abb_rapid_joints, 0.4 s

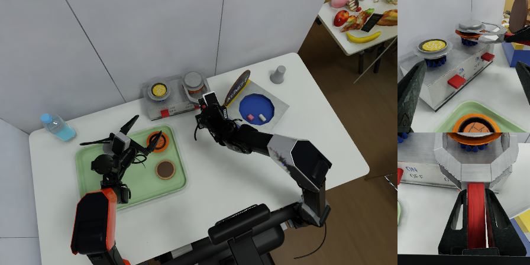R joints 36 116 -79 -3 -28 18, 455 -101 123, 85 3 -52, 3 -100 0, 16. L joints -14 118 -46 -81 -41 -3, 437 114 162, 58 -81 5, -81 -58 -1, 93. Camera 91 58 903, 34 -13 -93, -35 -94 0
T_ROB_R: MoveAbsJ [36.2,116.5,-79.2,-2.9,-28.4,18.4], vmax, fine, tool0;
T_ROB_R: g_MoveTo 15.9;
T_ROB_L: MoveAbsJ [-13.9,118.0,-45.8,-81.3,-41.3,-3.0], vmax, fine, tool0;
T_ROB_L: g_MoveTo 93.0;

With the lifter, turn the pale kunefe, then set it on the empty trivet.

T_ROB_R: MoveAbsJ [35.5,117.7,-81.4,-2.0,-27.7,17.5], vmax, fine, tool0;
T_ROB_R: g_MoveTo 0.2;
T_ROB_L: g_MoveTo 94.0;
